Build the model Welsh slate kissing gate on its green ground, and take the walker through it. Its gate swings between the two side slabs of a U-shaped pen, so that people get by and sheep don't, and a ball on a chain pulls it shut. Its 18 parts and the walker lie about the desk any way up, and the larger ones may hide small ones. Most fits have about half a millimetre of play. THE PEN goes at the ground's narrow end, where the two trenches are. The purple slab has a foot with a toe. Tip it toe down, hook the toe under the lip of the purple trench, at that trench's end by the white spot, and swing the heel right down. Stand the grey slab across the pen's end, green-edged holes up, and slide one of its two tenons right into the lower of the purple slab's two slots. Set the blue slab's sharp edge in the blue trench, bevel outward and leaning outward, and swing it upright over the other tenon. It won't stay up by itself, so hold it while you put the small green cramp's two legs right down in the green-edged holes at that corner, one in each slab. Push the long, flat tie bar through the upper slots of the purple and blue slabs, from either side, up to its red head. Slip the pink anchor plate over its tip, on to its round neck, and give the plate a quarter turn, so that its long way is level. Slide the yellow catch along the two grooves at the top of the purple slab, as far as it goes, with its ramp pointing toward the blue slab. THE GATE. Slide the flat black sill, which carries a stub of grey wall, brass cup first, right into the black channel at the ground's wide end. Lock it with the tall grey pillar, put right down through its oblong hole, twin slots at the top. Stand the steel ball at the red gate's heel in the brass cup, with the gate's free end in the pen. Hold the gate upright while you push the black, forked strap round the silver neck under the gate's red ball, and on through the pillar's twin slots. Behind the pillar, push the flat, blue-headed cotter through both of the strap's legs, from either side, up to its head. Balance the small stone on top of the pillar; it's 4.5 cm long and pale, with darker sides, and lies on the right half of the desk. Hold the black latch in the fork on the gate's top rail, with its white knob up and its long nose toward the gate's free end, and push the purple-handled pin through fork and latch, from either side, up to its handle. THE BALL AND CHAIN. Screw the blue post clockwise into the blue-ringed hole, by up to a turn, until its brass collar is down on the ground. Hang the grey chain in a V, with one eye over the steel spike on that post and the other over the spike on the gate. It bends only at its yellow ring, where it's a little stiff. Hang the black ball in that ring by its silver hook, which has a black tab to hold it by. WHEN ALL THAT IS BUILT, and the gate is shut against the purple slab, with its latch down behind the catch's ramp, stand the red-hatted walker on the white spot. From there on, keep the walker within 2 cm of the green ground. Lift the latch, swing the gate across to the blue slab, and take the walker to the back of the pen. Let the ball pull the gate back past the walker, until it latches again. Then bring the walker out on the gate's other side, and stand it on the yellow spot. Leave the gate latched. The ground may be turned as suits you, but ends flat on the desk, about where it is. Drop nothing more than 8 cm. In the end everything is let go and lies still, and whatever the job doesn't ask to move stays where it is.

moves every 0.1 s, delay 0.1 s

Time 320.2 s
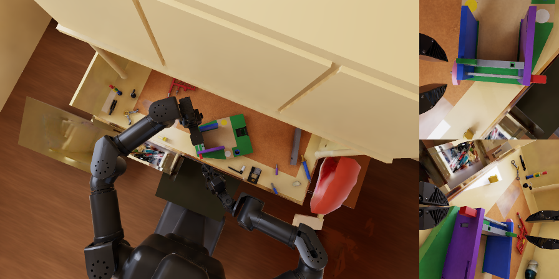C583 R495762248452554569585509552000e589688168 L481747298500600500405500470031e414683248

R498502496 L495497498500484496500
R498502496 L494499495500483495500
R498502497 L495499495500483495500
R498502498 L493502493500483495500
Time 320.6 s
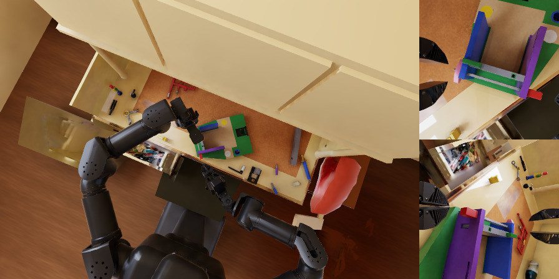C583 R494762247452554569585509552000e589688168 L479745297506600501414506449026e405682247

R499501498 L492504493500483495500
R499501498 L490505492499483495500
L490506492499483495500
L494504494500490497500
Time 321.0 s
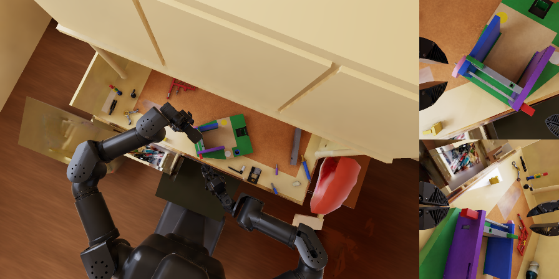C583 R494762247452554569585509553000e589688168 L475747295513599503432512428026e396683244

L494504494500492497500
L492504493500487496500
L491505494499489497500
L493505493499491497500
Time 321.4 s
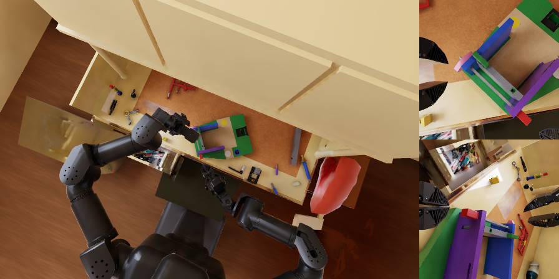C583 R494763247452554569585509553000e589688168 L472749293518598506446515417026e390685242

L490505494500487496500
L491505493500489497500e488510494
L491505492500490497500e489511494
L491506492499488496500
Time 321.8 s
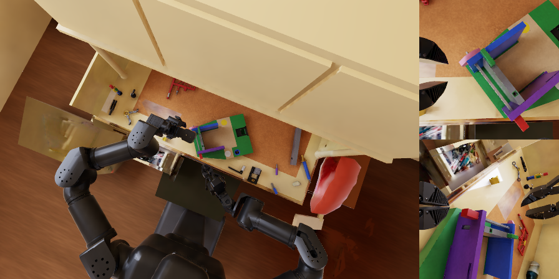C583 R494763247452554569585509553000e589688168 L468750291521597509461517410026e385687240

L490506493499489497500
L491505493500489497500
L490505492500488496500
L490505492499489496500
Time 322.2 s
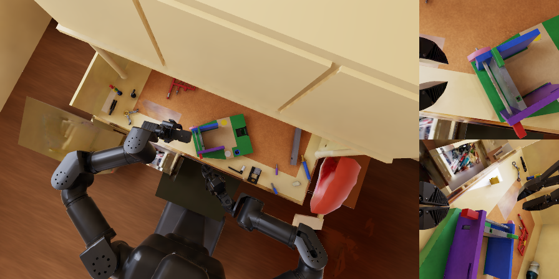C583 R494763247452554569585509553000e589688168 L464753289524596513479519404026e381690237

L489505492499489497500
L489504493500488497500
L490504493500488496500
L490504492500488496500
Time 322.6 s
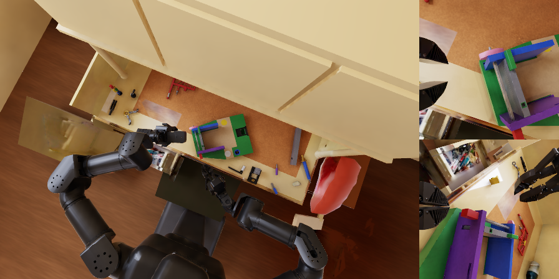C583 R494763247452554569585509553000e589688168 L459754286527595517497519402026e377693234

L489505492499488496500
L490504493499489496500
L489504493500488497500
L489504492500487496500
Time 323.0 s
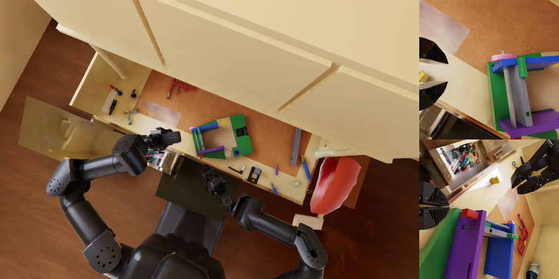C583 R494763247452554569585509553000e589688168 L455756284528593522516518403026e373697231

L491503493499489496500
L491504494499488496500
L490504493500486495500
L490502496500489497500
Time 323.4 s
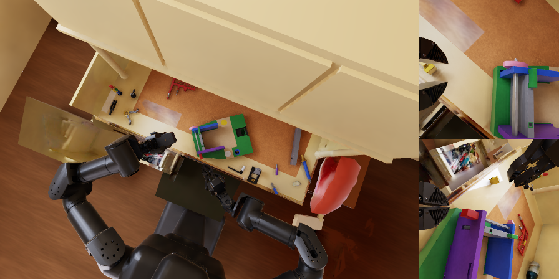C583 R494763247452554569585509553000e589688168 L451758281529592527534517407026e371703228

L490502497499488497500
L490503496499486496500
L491504497499488496500e486492490
L491504497499489496500e482483488
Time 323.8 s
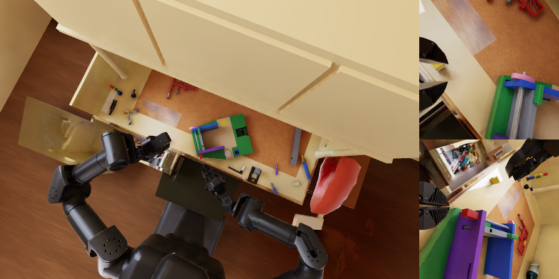C583 R494763247452554569585509553000e589688168 L447758279529590532551514415026e368705224

L490504496500487497500
L492505495500489498500
L493506495499489497500
L494504496499488496500
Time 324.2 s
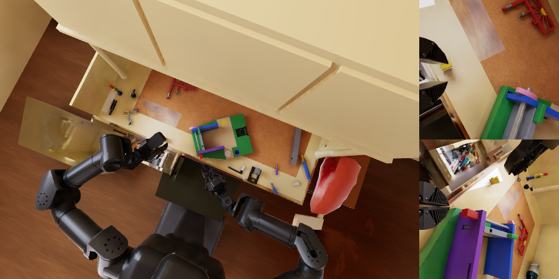C583 R494763247452554569585509553000e589688168 L444759278527589537566511425026e362699219

L493505496499489497500
L495505496499489497500
L496505497500488497500
L496505497500489497500
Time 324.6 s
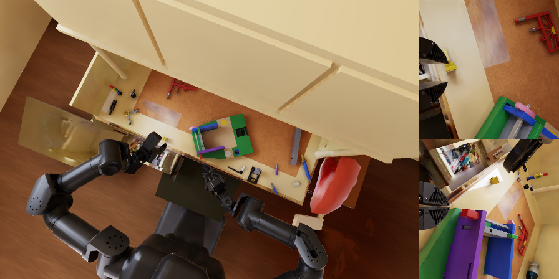C583 R494763247452554569585509553000e589688168 L442760277525587542578507438026e358696215

L497505496499494498500
L498504497499495499500
L499504499499493498500
L499505499499492498500
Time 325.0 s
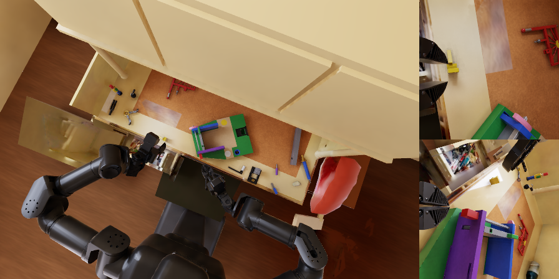C583 R494763247452554569585509553000e589688168 L441761277523587544585504448026e356693213

L498505498500493498500
L500504498500496499500
L500504498
L502503499
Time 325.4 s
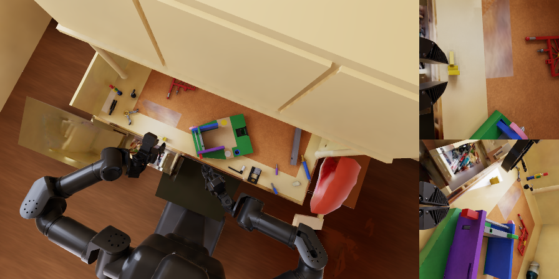C583 R494763247452554569585509553000e589688168 L440763277521586546589503455026e356692212

L501503500499499499500
L500503501
L500504501
L501504501
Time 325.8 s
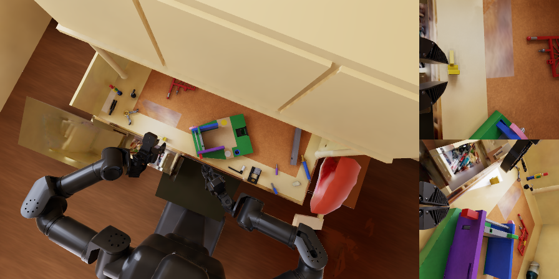C583 R494763247452554569585509553000e589688168 L440763277521586546590502456026e356693212

L501504500500499499500
L501503500
L500504499500499500500
L501503500
